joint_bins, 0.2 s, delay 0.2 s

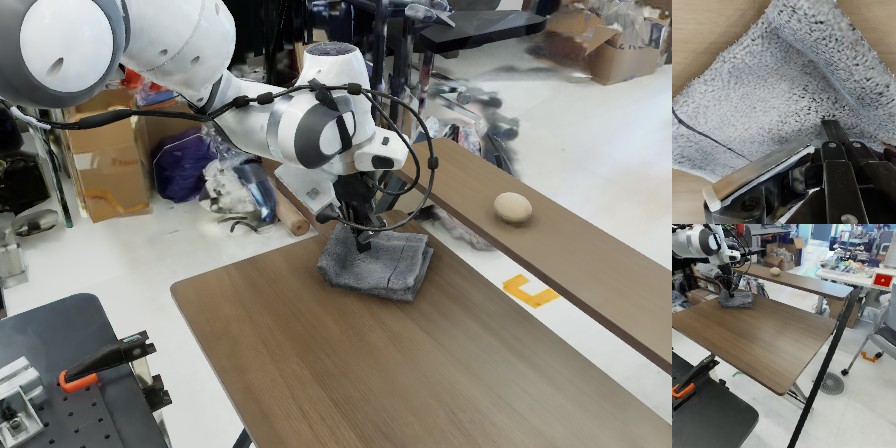R joints 24 69 -4 -65 -2 143 23, 738 272 28, 17 0 -99, 0 100 0, 0. Camera 288 -429 625, 41 72 -55, 87 -49 0

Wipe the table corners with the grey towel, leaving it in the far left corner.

128 128 128 128 128 128 128 0
